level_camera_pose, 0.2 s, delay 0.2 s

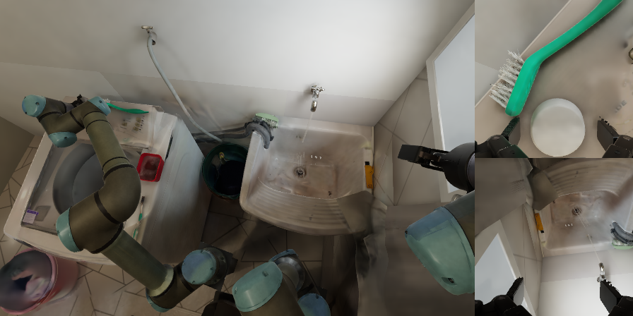R 338 488 186, 13 89 44, -94 -3 33, 87. L -741 913 613, 8 91 40, 53 30 -79, 87. Camera 1525, -9 92 39, 100 10 0
R584622296513589544406497533087 L315728403508591540553530421087

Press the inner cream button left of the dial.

R584622296513589544406497533088 L314719400508591540553530421088
